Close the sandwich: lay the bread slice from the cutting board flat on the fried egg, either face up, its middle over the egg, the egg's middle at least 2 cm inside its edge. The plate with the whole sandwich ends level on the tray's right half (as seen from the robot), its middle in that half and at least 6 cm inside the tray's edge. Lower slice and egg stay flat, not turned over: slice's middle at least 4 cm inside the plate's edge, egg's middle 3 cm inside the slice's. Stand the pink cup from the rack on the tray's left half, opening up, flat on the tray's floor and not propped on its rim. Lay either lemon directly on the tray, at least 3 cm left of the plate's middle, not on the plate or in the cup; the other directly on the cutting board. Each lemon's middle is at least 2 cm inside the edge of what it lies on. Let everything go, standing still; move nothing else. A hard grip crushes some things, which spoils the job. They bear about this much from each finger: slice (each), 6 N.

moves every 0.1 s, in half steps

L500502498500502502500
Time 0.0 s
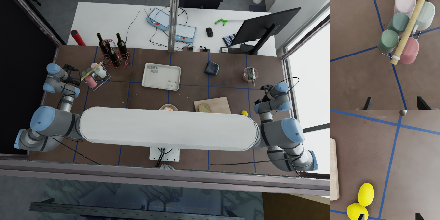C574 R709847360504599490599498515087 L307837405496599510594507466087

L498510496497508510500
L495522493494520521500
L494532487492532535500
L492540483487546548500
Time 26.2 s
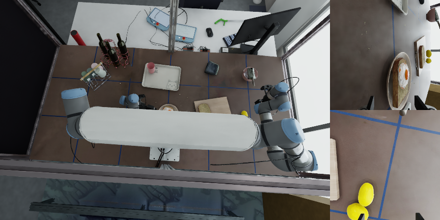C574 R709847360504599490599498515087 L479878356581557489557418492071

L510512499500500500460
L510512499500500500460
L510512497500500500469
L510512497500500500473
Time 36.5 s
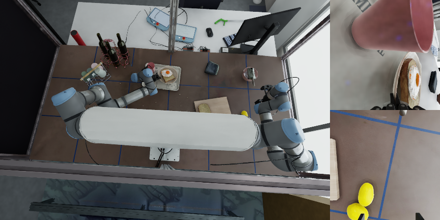C574 R709847360504599490599498515087 L491883442567566533560425529005

L501514494
L501508494
L502506496
L502502496
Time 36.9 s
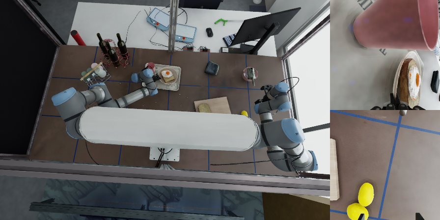C574 R709847360504599490599498515087 L491884441567567533561426529005

hold
hold
hold
hold
hold
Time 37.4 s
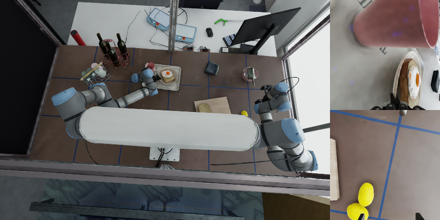C574 R709847360504599490599498515087 L491884441567567533561426529005

hold
hold
L498502502500498500514
L498502502500498500512
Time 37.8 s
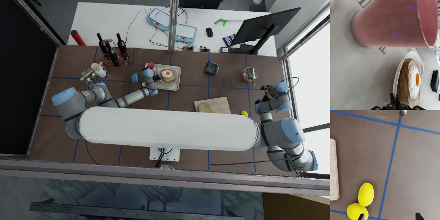C574 R709847360504599490599498515087 L491884441567567533561426529005

L498502502500500500512
L498502500498500500512
L498502498498500500509
hold
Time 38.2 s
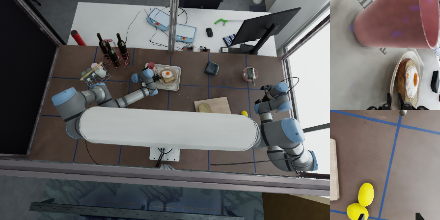C574 R709847360504599490599498515087 L491884441567567533560426529017

hold
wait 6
L492500497
L481500490
L470502485
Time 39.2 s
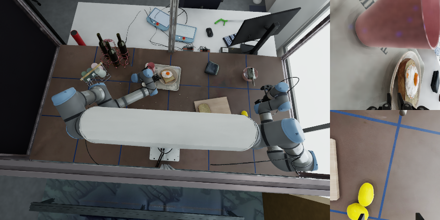C574 R709847360504599490599498515087 L490884441566567532560426530017

L468504486
L458466481
L449430476
L443414476
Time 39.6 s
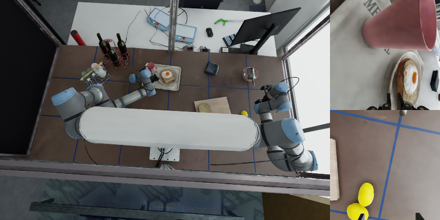C574 R709847360504599490599498515087 L485881439566567533560426530017

L443412478
L435416481
L428422484
L408416484
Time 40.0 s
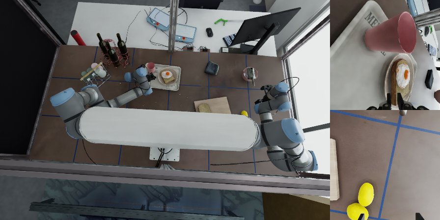C574 R709847360504599490599498515087 L478870437566567533560426530017

L390410484
L375402482
L365398481
L361396482
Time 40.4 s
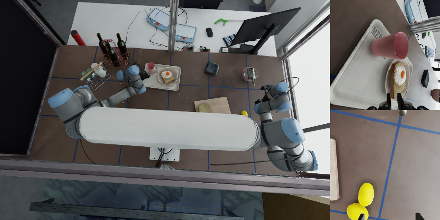C574 R709847360504599490599498515087 L466861435566567533560426530017

L359394482
L357394482
L357394482
L357394480
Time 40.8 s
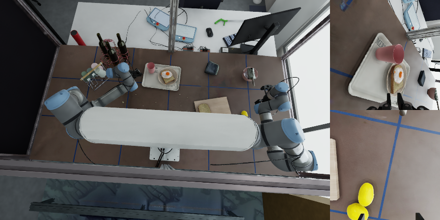C574 R709847360504599490599498515087 L446846433566567533560426530017

L357394480
L357394480
L357394482
L367402483
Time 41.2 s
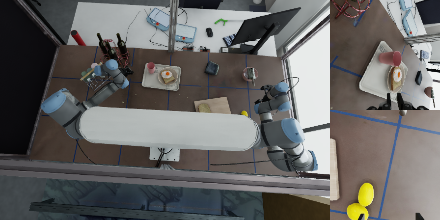C574 R709847360504599490599498515087 L429834431566567533560426530017

L377408484
L412434486
L443456490
L467476494
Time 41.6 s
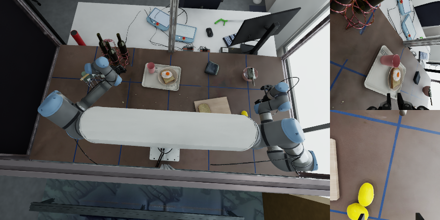C574 R709847360504599490599498515087 L417825430566567533560426530017

L483490496
L492496497
hold
hold
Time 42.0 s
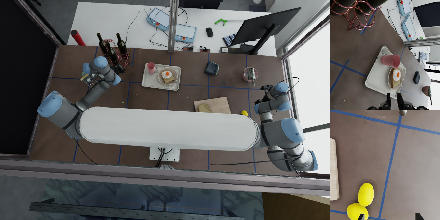C574 R709847360504599490599498515087 L416824429566567533560426530017

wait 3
R494504503500498498500
R475514509498490496500
R443532516497476492500
R404550525497462490500
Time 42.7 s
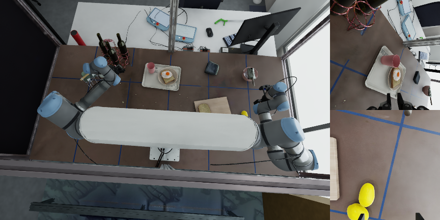C574 R706848361506599489598496518087 L416824429567567533560426530017

R360570528497446488500
R316588525499434488500
R274604516501424490500
R314584507501440494500
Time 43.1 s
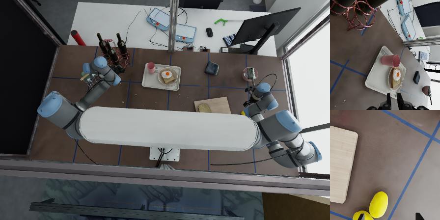C574 R687858364513599491590492542087 L416824429567567533560426530017

R288588490504436500500
R263588469505436506500
R307570470503448508500
R281572448503446512500
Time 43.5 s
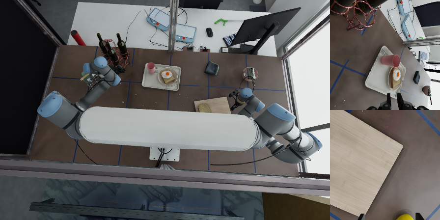C574 R661868362514599495577492564087 L416824429567567533560426530017

R268568426504446518500
R314552437504458516500
R306548419502458520500
R315540412502462520500
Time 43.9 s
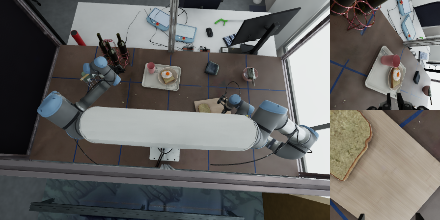C574 R637875354509600499563495577087 L416824429567567533560426530017

R327532409500466520500
R358524421500472518500
R403514445499482512500
R442508466501488508500
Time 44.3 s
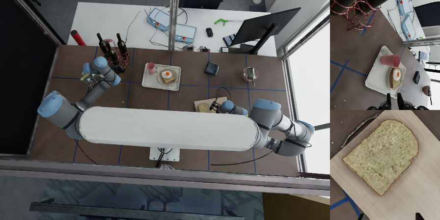C574 R620879345502600499554500584087 L416824429567567533560426530017

R468502484500494504500
R483500492
R492500497
R494500499
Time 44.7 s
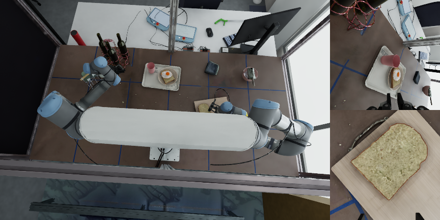C574 R617879343500600500552500585087 L416824429567567533560426530017

hold
hold
hold
hold
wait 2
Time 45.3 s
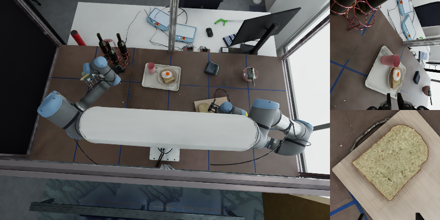C574 R617879343500600500552500585087 L416824429567567533560426530017

R500504502500500500460
R500506502500500500460
R498510502500500500460
R498514502
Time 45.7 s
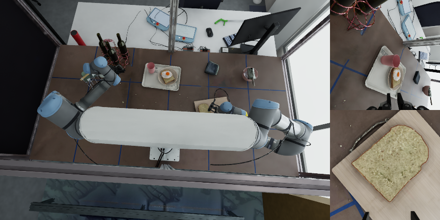C574 R616880343500600500552500585067 L416824429567567533560426530017

R498516502500500500466
R498516502500500500480
R494524503500500500493
R491530505500500500493
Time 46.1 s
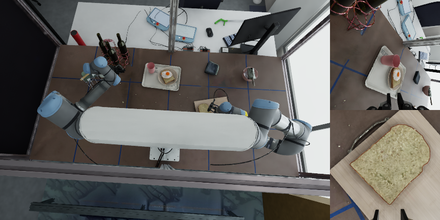C574 R616881344500600500552500585041 L416824429567567533560426530017

R485532510
R479534512
R479528512
R483520510
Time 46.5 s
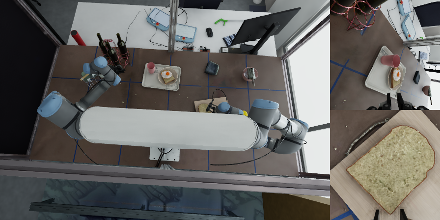C574 R614885345500600500552500585040 L416824429567567533560426530017

R481514514
R478508521
R475506527
R471502531
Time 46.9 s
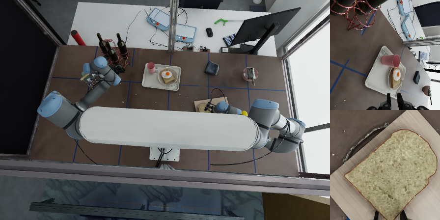C574 R611886347500600500552500585040 L416824429567567533560426530017

R470502534
R468502534
R468502534
R468502534
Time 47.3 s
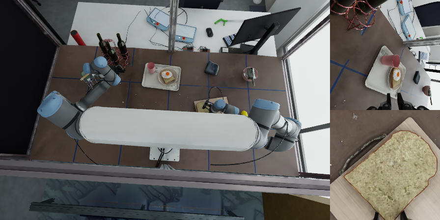C574 R607886351500600500552500585040 L416824429567567533560426530017

R477502527
R477502527
R477502527
R473500529
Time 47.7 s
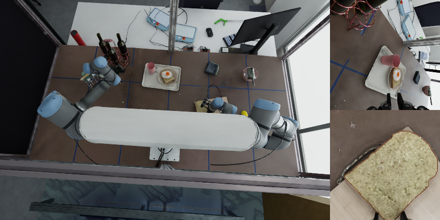C574 R603886355500600500552500585040 L416824429567567533560426530017

R471500531
R470500534
R468502536
R468502536
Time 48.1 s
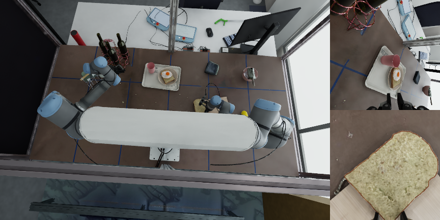C574 R599886359500600500552500585040 L416824429567567533560426530017

R470502534
R472500533
R471500531
R470500534
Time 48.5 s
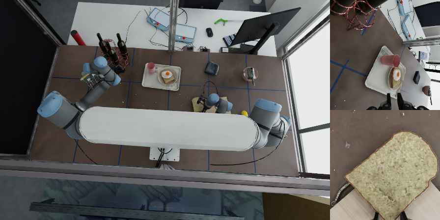C574 R596886363500600500552500585040 L416824429567567533560426530017

R477500527
R493488513
R510478499
R515442494
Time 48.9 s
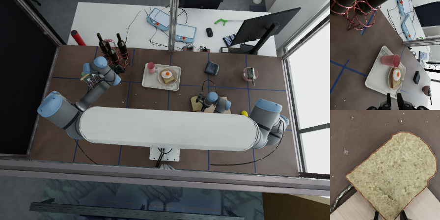C574 R594885365500600500552500585040 L416824429567567533560426530017

R515406492
R511416493
R507436495
R506462495
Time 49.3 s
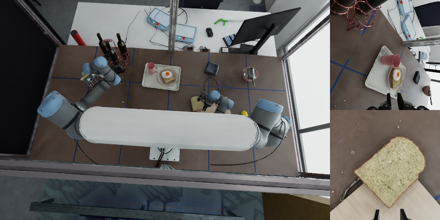C574 R595876365500600500552500585040 L416824429567567533560426530017

R506482497
R504492498
R504496498
hold
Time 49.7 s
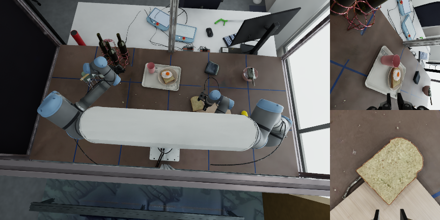C574 R595874364500600500552500585040 L416824429567567533560426530017

hold
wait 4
R527504507500508500500
R601512521500528498500
R707516531502558496500
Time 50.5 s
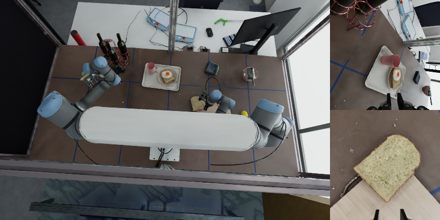C574 R600874365500600500555500583040 L416824429567567533560426530017

R821516524502590496500
R784512516502580496500
R716506506500562498500
R759496477500574498500
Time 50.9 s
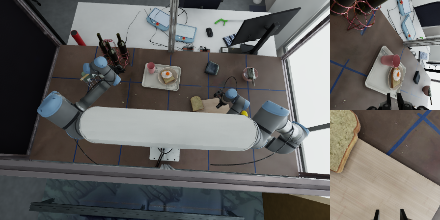C574 R632876368502600500579499562040 L416824429567567533560426530017

R813486440500594500500
R771486441500582500500
R705488448502562502500
R714482419502568502500
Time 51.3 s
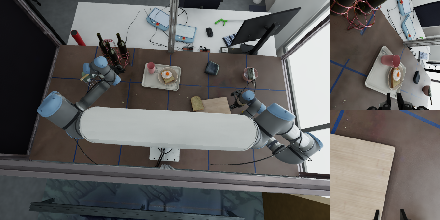C574 R664874362502600499594498534040 L416824429567567533560426530017

R714478399502572504500
R696478397502568504500
R648482417500552504500
R590488443500532502500
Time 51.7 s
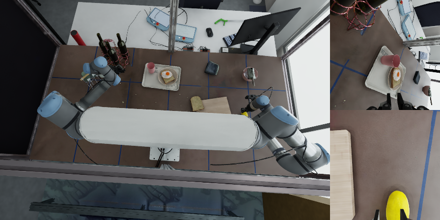C574 R686872352501600500600500508040 L416824429567567533560426530017

R549494468500518502500
R522498485500508502500
R511500493
R504500498
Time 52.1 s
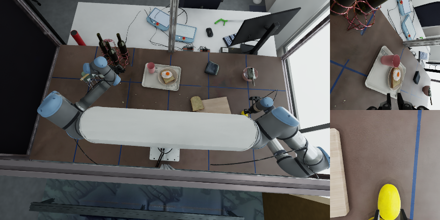C574 R691872349500600500600500502040 L416824429567567533560426530017

hold
hold
hold
hold
R498506500500500498540
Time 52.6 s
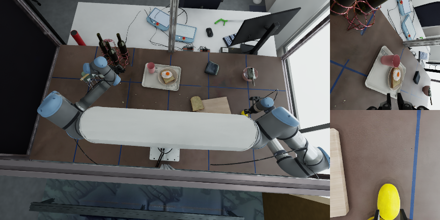C574 R691872349499600500600501502040 L416824429567567533560426530017

R498510500500500498540
R500516500500498498540
R500518502500498498540
R500516502500498500527
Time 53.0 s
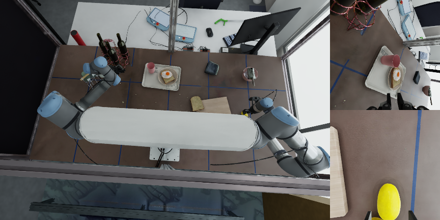C574 R691873348500600500600500502074 L416824429567567533560426530017

R500516502500498500512
R500514502
R498514502
R498514502
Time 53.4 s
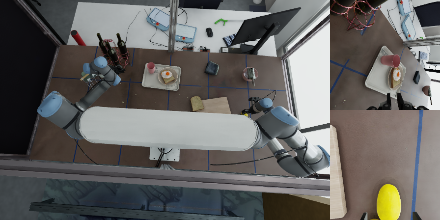C574 R691875348500600499600500503080 L416824429567567533560426530017

R498514502
R498512502
R500512502
R500510502
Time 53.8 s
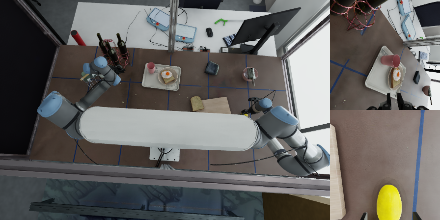C574 R691876348500600499600500503080 L416824429567567533560426530017

R500510502
R500510502
R498510502502498500500
R498510502
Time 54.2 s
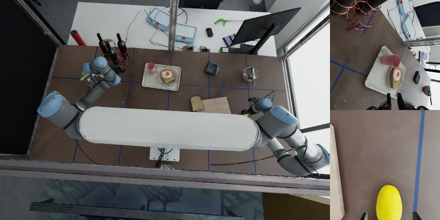C574 R691877348500600500600500503080 L416824429567567533560426530017

R498508502
R500508502
R500508502
R500508502
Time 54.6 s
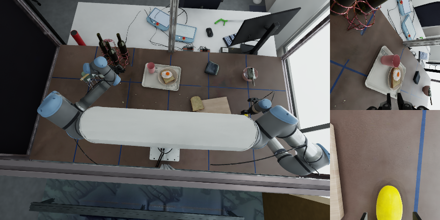C574 R691878348500600500600500504080 L416824429567567533560426530017

R500508502
R498508502
R498506502
R498504502
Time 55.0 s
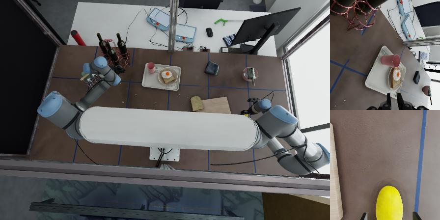C574 R691879348500600500600500504080 L416824429567567533560426530017

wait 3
R500518502
R500550502
R500566502
R500558500
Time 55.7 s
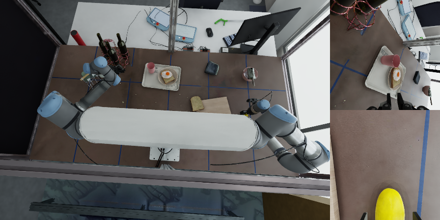C574 R691884349500600500600500504080 L416824429567567533560426530017

R500540500
R500522500
R500510500
R500504500
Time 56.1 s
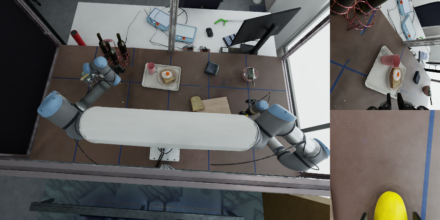C574 R691888349500600500600500504080 L416824429567567533560426530017

hold
hold
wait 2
R500500500500502500460
R500500500500502500460
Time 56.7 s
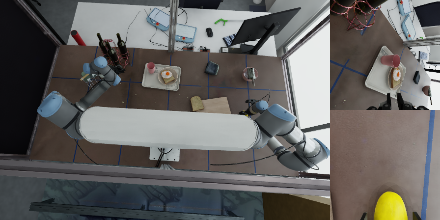C574 R691888349500600500600500504080 L416824429567567533560426530017

R500500500500502500460
hold
R500500500500500500460
R500500500500500500460
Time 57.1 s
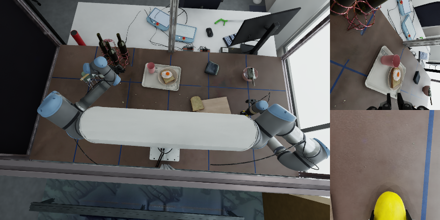C574 R691888349500600500600500503052 L416824429567567533560426530017

R500500500500500500460
R500500500500500500460
R500500500500500500460
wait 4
R502466500
R502430500
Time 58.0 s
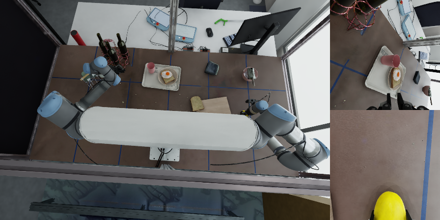C574 R691887349500600500600500503052 L416824429567567533560426530017

R502406498
R502396496
R500418496
R500444496
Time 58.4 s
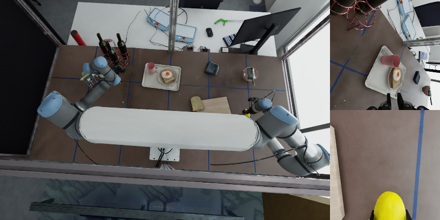C574 R691876349500600501600500503052 L416824429567567533560426530017

R500468498
R500484498
R500492498
R500496498
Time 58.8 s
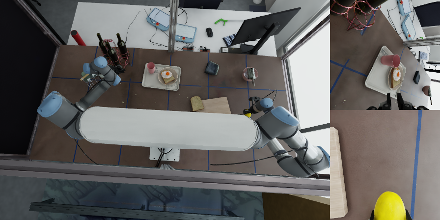C574 R691873349500600500600500503052 L416824429567567533560426530017

hold
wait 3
R494502505498502500490
R476502515498508500490
R447502530498516498490
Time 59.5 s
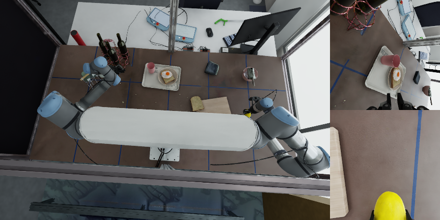C574 R690873349500600500600500502052 L416824429567567533560426530017

R410502544498524498490
R374498559500532498490
R340498566500540496490
R312494566502546498490
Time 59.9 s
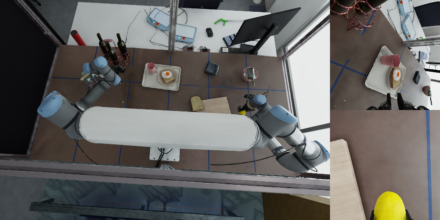C574 R677873355500600499599499489052 L416824429567567533560426530017

R289490560502552498490
R276486550502556498490
R271482536502556500490
R275480524502554500490
